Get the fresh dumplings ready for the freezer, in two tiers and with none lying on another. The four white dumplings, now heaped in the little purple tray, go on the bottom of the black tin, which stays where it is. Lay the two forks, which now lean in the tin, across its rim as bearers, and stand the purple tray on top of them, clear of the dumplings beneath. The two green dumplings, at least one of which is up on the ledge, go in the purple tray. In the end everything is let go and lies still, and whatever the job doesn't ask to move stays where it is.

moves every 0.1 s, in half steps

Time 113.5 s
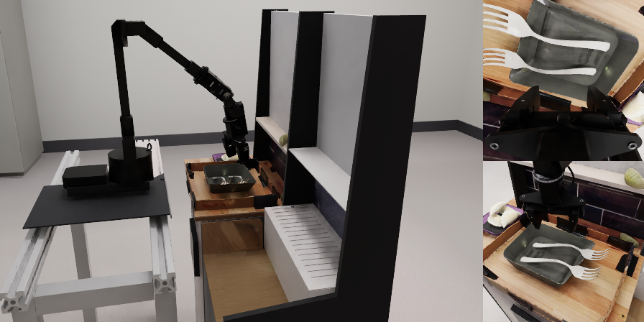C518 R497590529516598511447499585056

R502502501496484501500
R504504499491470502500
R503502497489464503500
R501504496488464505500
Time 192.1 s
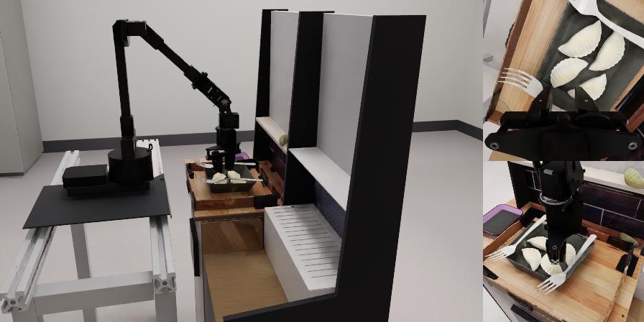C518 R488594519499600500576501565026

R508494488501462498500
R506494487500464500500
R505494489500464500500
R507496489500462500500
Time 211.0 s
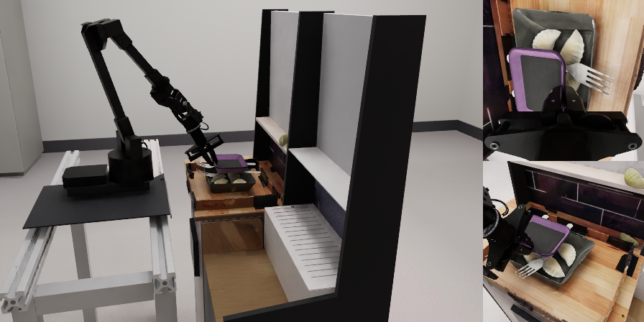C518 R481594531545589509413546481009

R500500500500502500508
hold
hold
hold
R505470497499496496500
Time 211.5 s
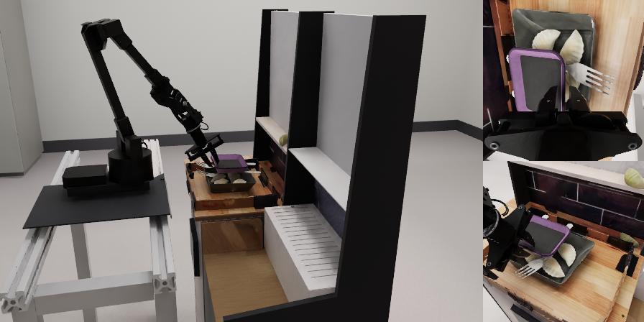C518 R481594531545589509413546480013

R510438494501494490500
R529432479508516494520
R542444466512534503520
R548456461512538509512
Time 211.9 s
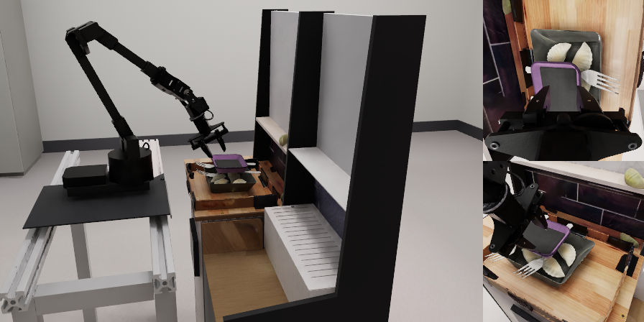C518 R485584526544590508411544493032

R549460464514538510500
R549462464514538510500
R550462462514536510500
R552460462514536508500
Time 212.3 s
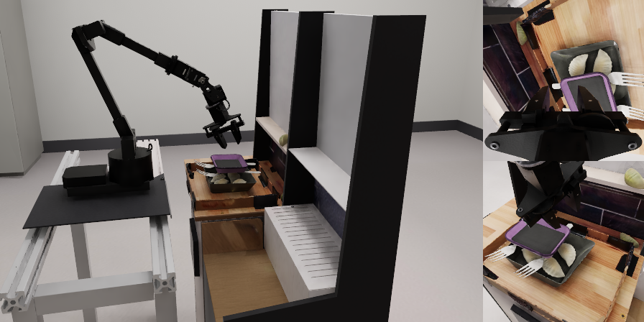C518 R495577519539592506410537521033

R549460464514536508500
R549460464516538511500
R552460462514536510500
R552460462514536510500
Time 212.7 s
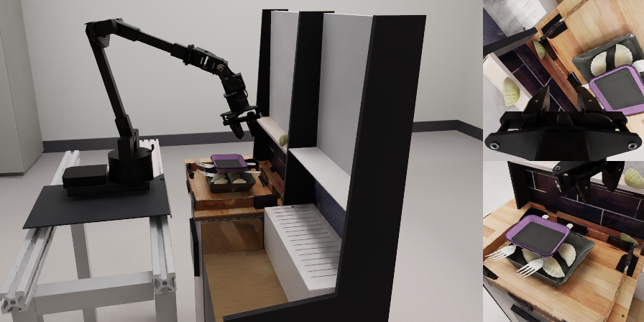C518 R504569512534594506415528546033

R549462464514536510500
R552466469514534510500
R549476478514530510500
R537486487509520506500
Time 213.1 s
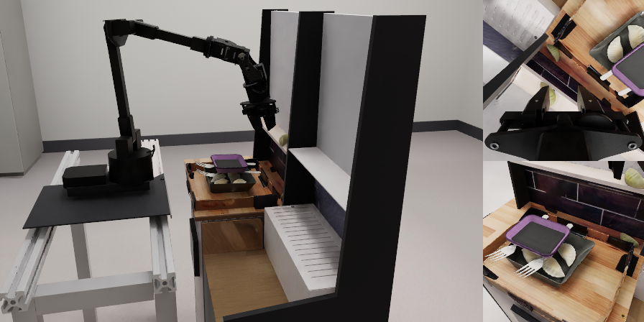C518 R514564507529596507426517565033

R530494498505512504500
R528500505503508503500
R525504507503506503500
R519502507
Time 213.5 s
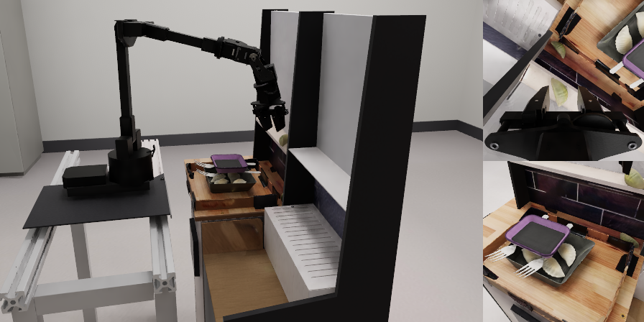C518 R519564506527596508430514570033

R515502506503502503500
R514498508
R516500511501502502500
R514500508501504502500
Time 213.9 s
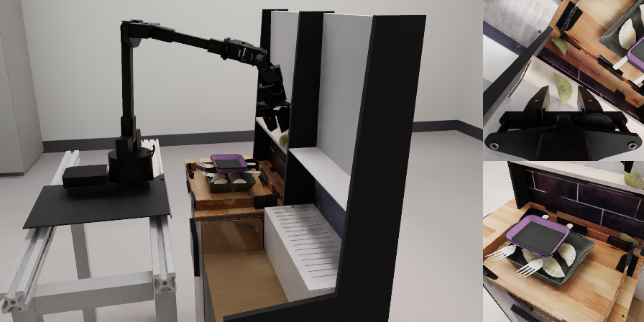C518 R521565507526596508431513572033

R512500508
R507498504
R503496505
R501496504
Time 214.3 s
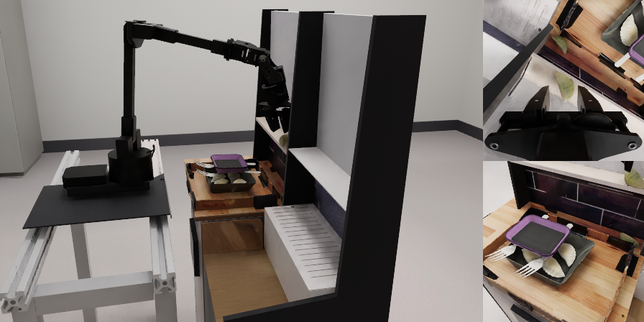C518 R523565507526596509432512572033

R501496504
R501496502
R501496502
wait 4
R499520502499500502500
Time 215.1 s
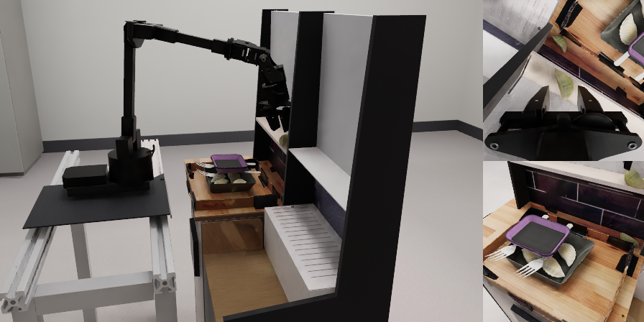C518 R523565508526596509432511572033

R501538504501500504500
R505544504499498502500
R510540503
R506522502
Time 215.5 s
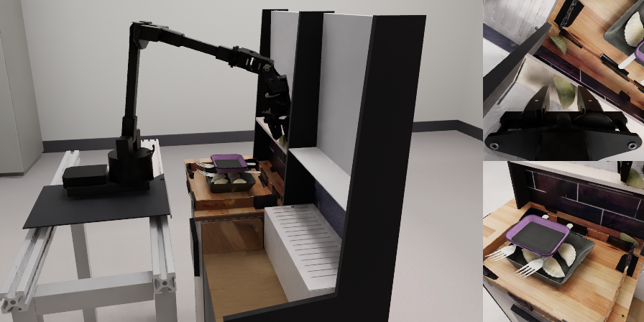C518 R524571508525597509432511572033

R502510501
R498504499
R498504499
R500504500501500498474
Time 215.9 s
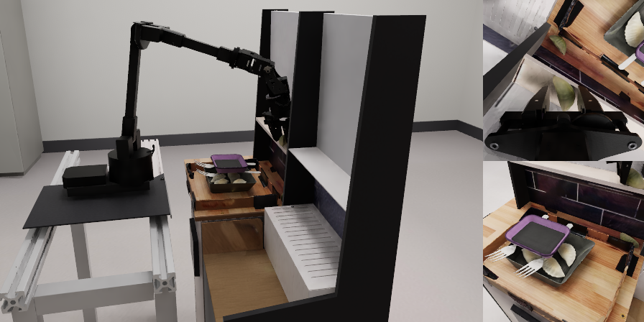C518 R525572509524597509432511572028

R500504500501500498474
R498502499500500500485
R498502499500500500487
R500500500500500500487
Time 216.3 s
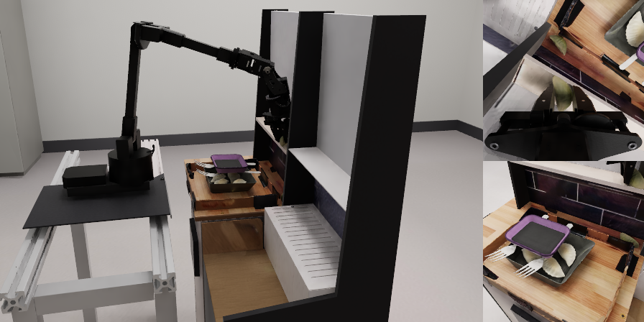C518 R525572509525596509432511572021

R500500500500500500487
R500486500501500498490
R500470500499500496490
R491472494
R484478491
R480484490500502500490
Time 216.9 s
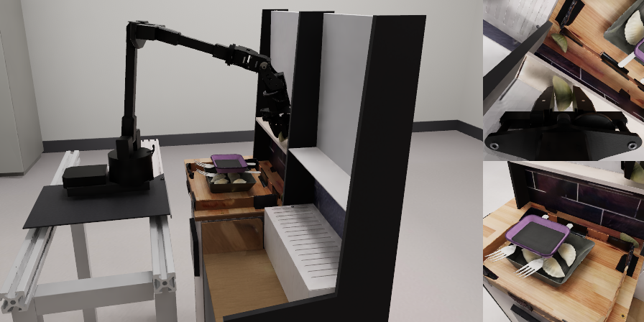C518 R524569509527596509432513572021

R482490491
R484490489
R490490491
R491490495499500502490
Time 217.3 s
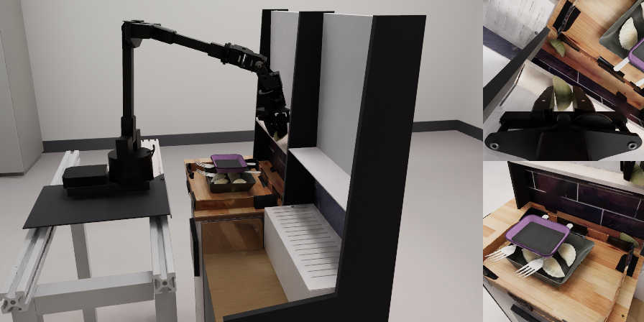C518 R521568508526596508433512573021

R486490496
R487488494
R491490495
R495492495
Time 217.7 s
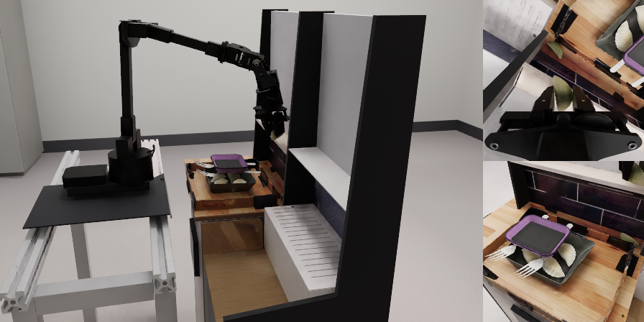C518 R519568507526596508433512573021

R497494497
R499494498
R499494496
R499494496
R499494498
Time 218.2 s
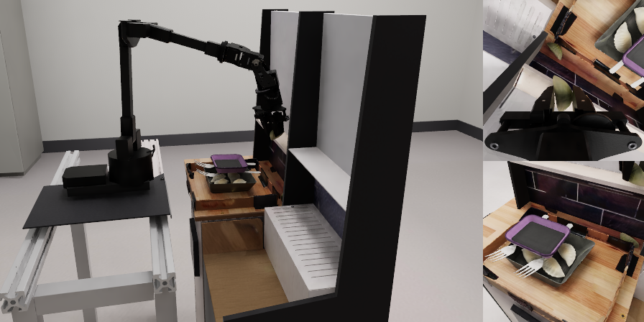C518 R519567507525596508433511573021

hold
hold
hold
hold
R481508516500484500490
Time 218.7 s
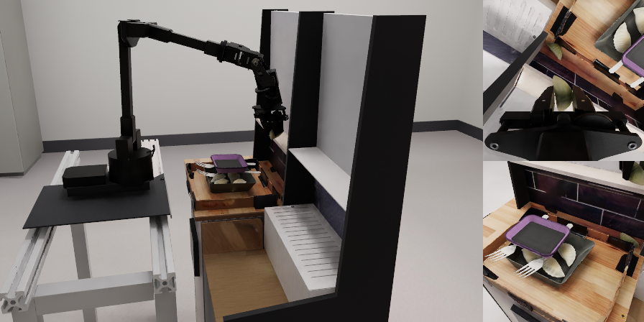C518 R518567507525596509431512571021

R462516531500466500490
R452522541500462500490
R452524541502464501490
R455526542502464499490
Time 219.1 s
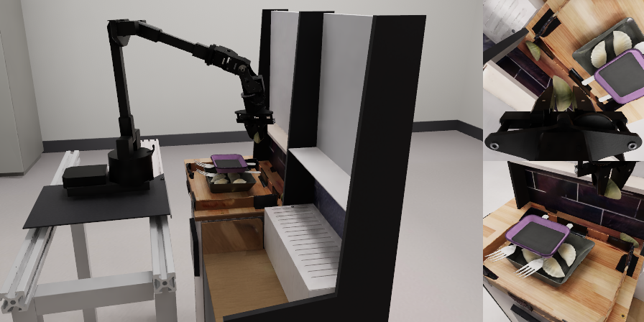C518 R508571513520597515414510551021

R457526542501466498490
R459528543501466498490
R461530545502464499490
R459532543502464501490
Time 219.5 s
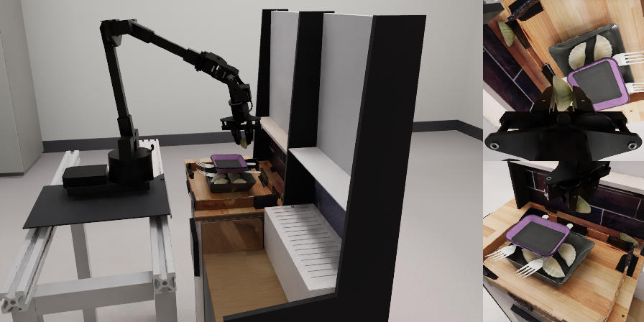C518 R500577521515597520404510527021

R459530543500464500490
R458530540500464500490
R457530542500464500490
R463534536501468502490
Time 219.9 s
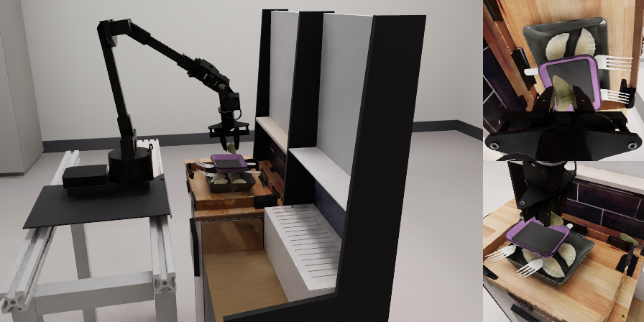C518 R492583528509597523400509501021

R469534529501472502490
R475530522499478502490
R481522516499486504490
R491522510501494502490
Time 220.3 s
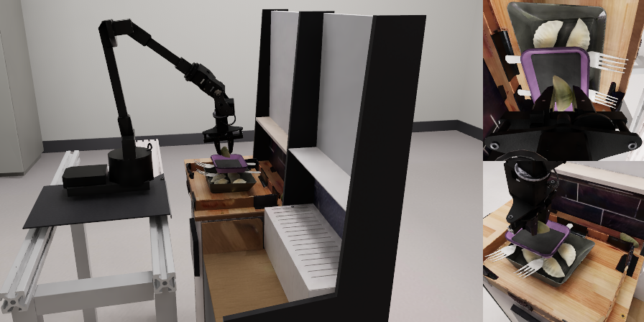C518 R488587532506597524401509488021

R496526507502498501490
R496524505500498500490
R496522505
R496520505500498500490
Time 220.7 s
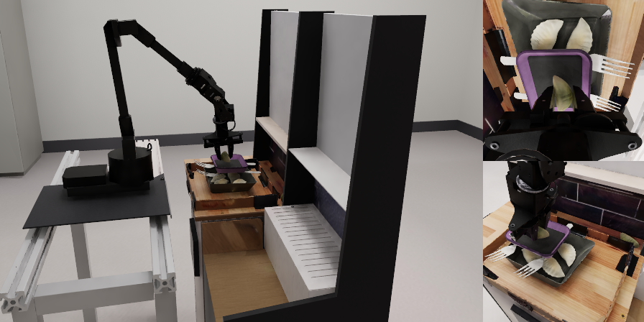C518 R488591533506597525401510486021

R496520505
R496520505500496500490
R496516505
R497510503
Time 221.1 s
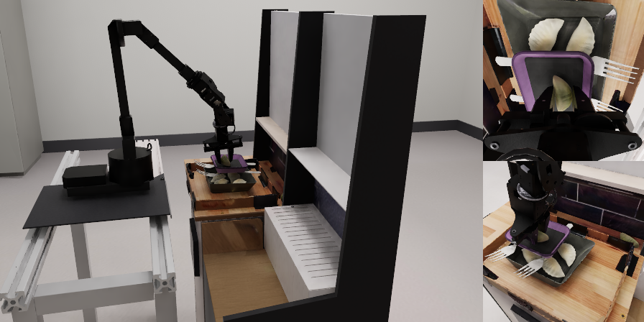C518 R488593533506596526402510484021

R497506503
R497506503
R499504502
R499504504
R497504503
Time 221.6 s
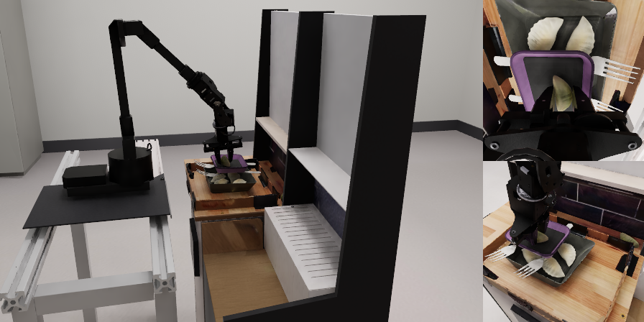C518 R488593533506596526402510484021

hold
hold
hold
hold
R500500500500502500514
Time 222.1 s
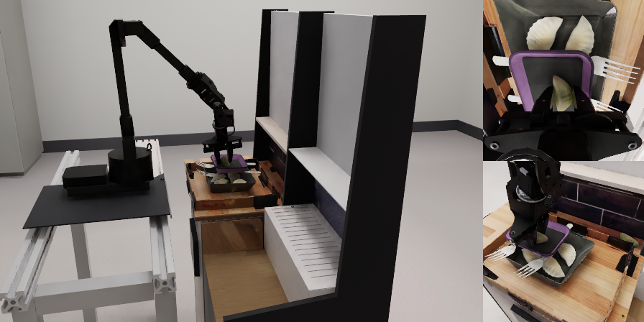C518 R488594534506596526402510484022

R502500501500502500508
R500500500500500500505
hold
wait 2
R502486492504508493500
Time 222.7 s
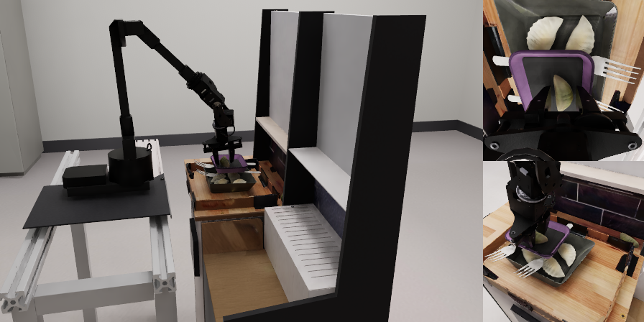C518 R488594534506596526402510485029

R506474487506514487500
R505466483504518485500
R507462481505520481500
R515472477507528483500
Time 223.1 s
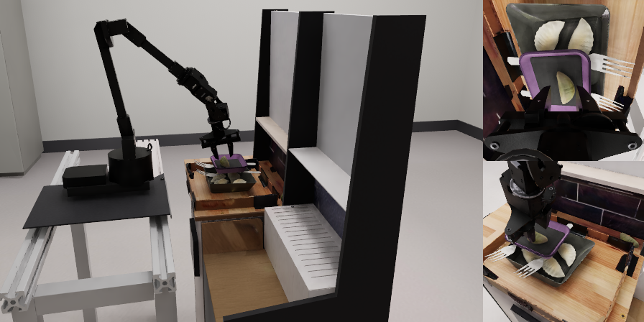C518 R488588531519594528402521495029

R522480471506534487500
R525492468506536493527
R525498468505538495527
R531498469506540493516
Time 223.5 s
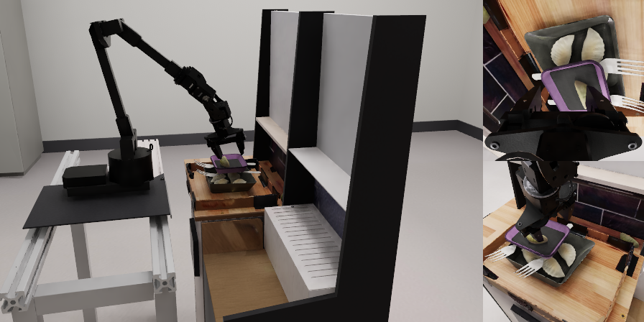C518 R494586526532591526406527521054

R535496470506536491500
R533500470508536494500
R533502470507538496500
R531504469507536496500
